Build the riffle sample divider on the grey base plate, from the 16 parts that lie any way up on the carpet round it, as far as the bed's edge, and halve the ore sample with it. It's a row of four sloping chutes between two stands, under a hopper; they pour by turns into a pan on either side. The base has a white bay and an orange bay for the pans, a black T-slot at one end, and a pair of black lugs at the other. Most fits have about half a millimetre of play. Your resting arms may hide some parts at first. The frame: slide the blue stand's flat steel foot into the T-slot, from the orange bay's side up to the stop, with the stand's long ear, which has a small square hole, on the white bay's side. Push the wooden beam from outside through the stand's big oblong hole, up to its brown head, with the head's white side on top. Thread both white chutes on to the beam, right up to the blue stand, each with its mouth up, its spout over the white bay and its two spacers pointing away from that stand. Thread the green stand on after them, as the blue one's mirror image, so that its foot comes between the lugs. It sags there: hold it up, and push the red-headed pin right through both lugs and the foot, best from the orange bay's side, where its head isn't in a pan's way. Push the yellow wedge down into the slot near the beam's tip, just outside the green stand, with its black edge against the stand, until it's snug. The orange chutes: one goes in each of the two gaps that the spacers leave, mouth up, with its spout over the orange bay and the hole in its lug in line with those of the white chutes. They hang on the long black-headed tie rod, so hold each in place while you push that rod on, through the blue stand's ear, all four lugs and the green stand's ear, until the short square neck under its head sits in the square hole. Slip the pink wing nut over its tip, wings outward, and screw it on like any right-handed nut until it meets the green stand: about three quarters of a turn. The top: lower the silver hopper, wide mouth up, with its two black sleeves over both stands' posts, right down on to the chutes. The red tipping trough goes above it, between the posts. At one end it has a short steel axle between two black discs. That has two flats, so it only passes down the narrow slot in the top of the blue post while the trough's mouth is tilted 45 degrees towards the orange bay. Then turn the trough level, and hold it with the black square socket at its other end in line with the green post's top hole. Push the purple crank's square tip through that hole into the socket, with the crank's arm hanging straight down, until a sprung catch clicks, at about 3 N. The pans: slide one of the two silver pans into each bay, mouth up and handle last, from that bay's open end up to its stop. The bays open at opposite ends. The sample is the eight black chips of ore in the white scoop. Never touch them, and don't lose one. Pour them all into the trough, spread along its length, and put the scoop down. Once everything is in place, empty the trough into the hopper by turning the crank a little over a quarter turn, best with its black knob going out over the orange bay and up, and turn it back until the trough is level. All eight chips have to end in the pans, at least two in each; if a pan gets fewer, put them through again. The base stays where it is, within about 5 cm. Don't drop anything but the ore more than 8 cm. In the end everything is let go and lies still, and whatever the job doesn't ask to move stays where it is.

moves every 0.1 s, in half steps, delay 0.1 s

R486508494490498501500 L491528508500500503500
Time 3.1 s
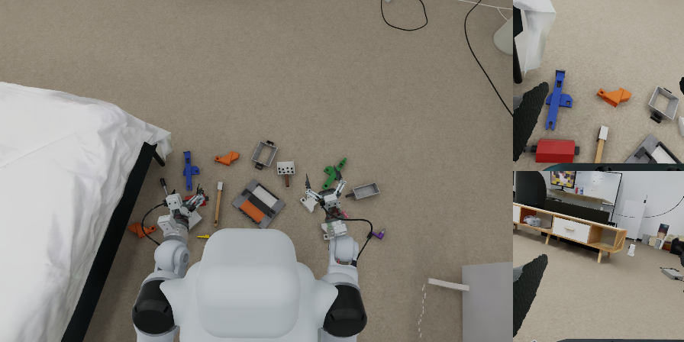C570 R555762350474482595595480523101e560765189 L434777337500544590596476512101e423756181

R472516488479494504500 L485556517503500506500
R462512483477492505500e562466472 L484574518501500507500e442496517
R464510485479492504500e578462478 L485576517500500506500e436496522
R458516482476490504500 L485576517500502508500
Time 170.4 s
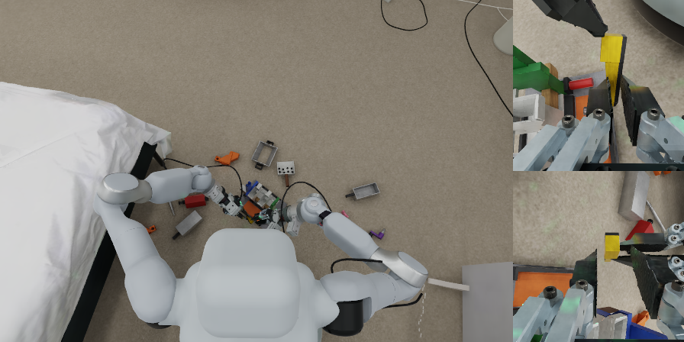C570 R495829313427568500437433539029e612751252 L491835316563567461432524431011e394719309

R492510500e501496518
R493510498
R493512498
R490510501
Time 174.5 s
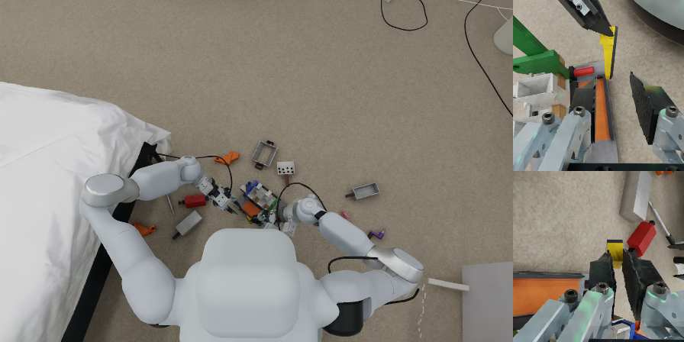C570 R493830312427568499437433540012e613749254 L480823321563568461432524431039e384710302

R555416509496512501490 L467404465504498504540
R548432507490522504490 L458416476505496509540e434454430
R534468498487522504490 L459468509507494510532e459484454
R520492498487518504490 L471514539510492507519
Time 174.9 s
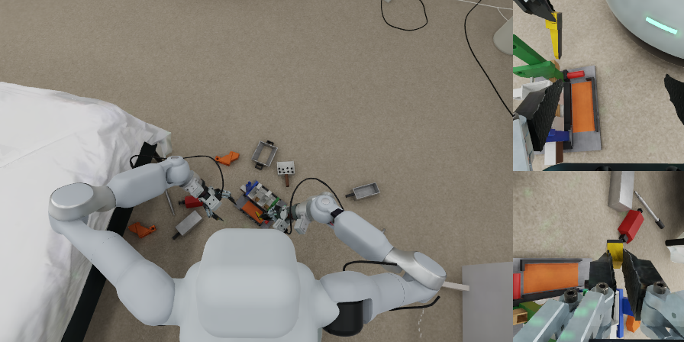C570 R504817314426567505444435552012e620740250 L472808318560572466433523430095e374703294

R513500496487518504490 L469538549510490510507
R511500500493512501490 L474528536505492509500
R510500499491512503490 L478530535504494507500
R508500500490518504490 L472542543508494509500
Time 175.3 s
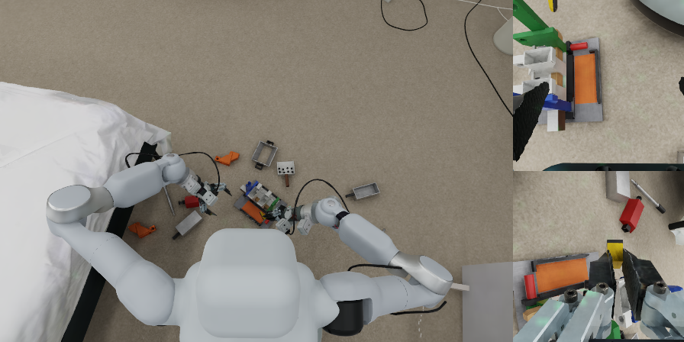C570 R506817315425566508452438562012e623737247 L467814326557577473435523428101e373703293

R514504498489520503490 L465548550508492512500
R509500495491512503490 L475534532504494507500
R509500497493512504490 L476534533507494507500e501520499
R510500502490518504490 L472544540510492507500e503524497
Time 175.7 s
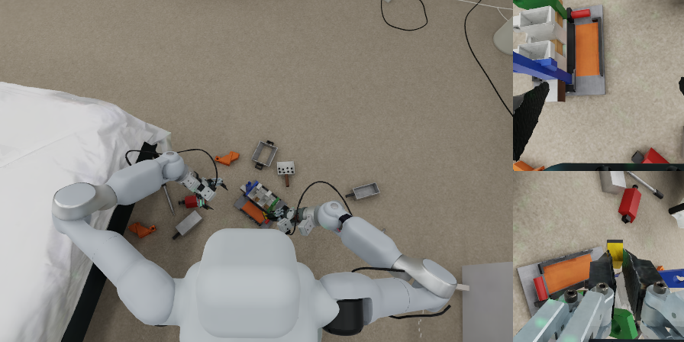C570 R508817315425565513462441571012e624735245 L461823334553582479436522426101e375706295

R513504499487518504490 L470548547510490507500
R507500499491512503490 L476534533506494506500
R511502500491514503490 L489540529508496503500
R511500500490518504490 L495556532514496500500
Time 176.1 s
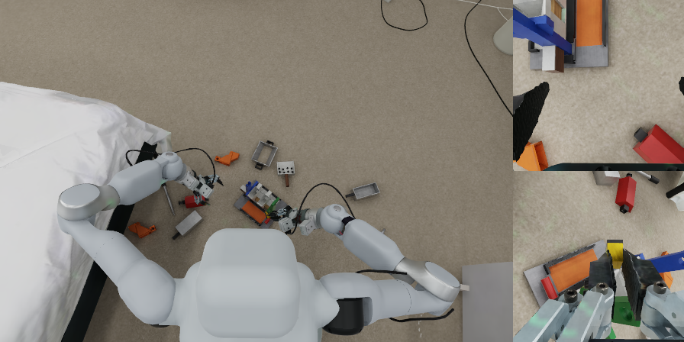C570 R510818316425564517472446580012e625734243 L457831342551585488439526425101e376710295

R514502498489520503490 L494568531514494500500
R507500496491510503490 L492544518508496500500
R507500496491510503490 L518532496506500492500
R513502502490518504490 L546534484509502483500
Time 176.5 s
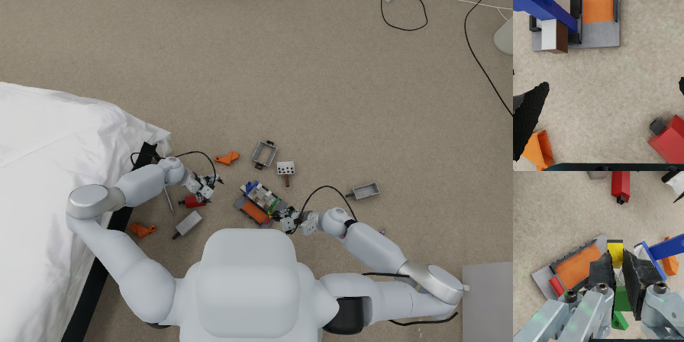C570 R513818316426564521482452586012e626732241 L458840347553585496441534426101e379716296

R514504500487522504490 L556544472509504480500e507550487
R513502499487520504490 L557528468506504480500e505546485
R511500500490518504490 L559512463505502479500
R513502499490518504490 L563504462505504479500
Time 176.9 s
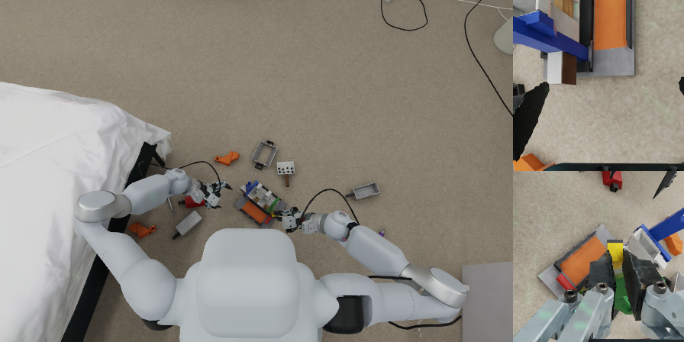C570 R516819317428564527497459591012e626730239 L470846341565576500445546430101e380723294

R507500496491512503490 L545504466502504484500
R509500497491512503490 L543496467499502484500
R510500502490516504490 L550488463501502480500
R513502499487520504490 L559486452501504477500
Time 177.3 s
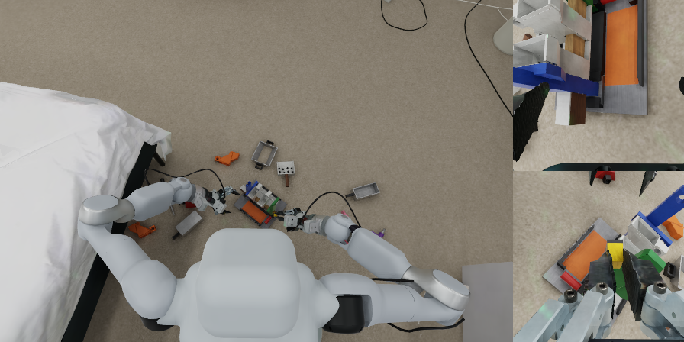C570 R518820317430565530509466593012e627729237 L480845334574567499450554432101e381727292

R507500499491514503490 L542492463499502484500
R506500497493512501490 L540486467499502484500
R508500500490516504490 L549478462501502480500
R511500500489518505490 L555476451498502477500
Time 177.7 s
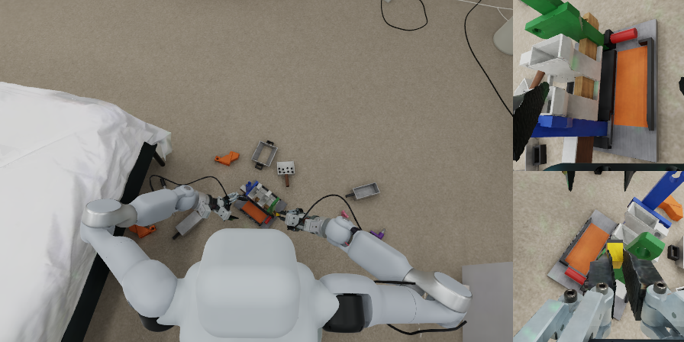C570 R520820318432565534521473594012e627728235 L489842326582557498456560433101e381731291

R510500499491512503490 L539484463498502483500
R509500497491514503490e499500484 L542484471499502484500
R511500500490520504490e499500482 L554478473501502480500
R510500499489520505490 L557480470498502480500
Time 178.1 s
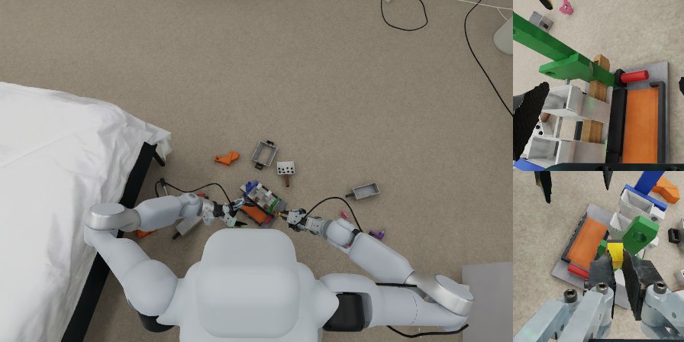C570 R523821318436567538533480592012e628727233 L500838319589545496464565433101e383735289

R514502500486522505490 L529492484499500490500
R520502503483528505490 L506498497
R518508505481530507490
R513514505481530507490
